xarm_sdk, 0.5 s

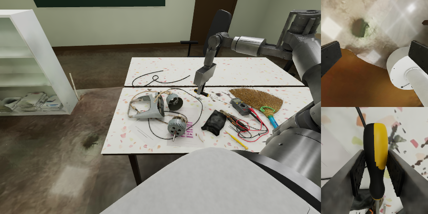R 494 -689 92, 3 0 -100, 20 -98 1, 27. L 483 432 50, 1 -1 -100, 0 -100 1, 94. Base. Head -36 42. Camera 47 -35 626, 60 -44 -67, -59 -81 1
right.set_servo_cartesian([493.7, -689.4, 92.3, 179.7, -1.9, 11.6])
right.set_gripper_position(247)
left.set_servo_cartesian([483.5, 432.5, 50.2, 179.2, -0.8, 0.0])
left.set_gripper_position(850)
base.move(0.0, 0.0, 0.0)
head.move(-35.9, 42.0)

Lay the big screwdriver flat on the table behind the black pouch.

right.set_servo_cartesian([544.3, -695.2, 77.4, 179.8, -3.2, 32.1])
right.set_gripper_position(0)
left.set_servo_cartesian([483.5, 432.6, 50.3, 179.2, -0.9, 0.0])
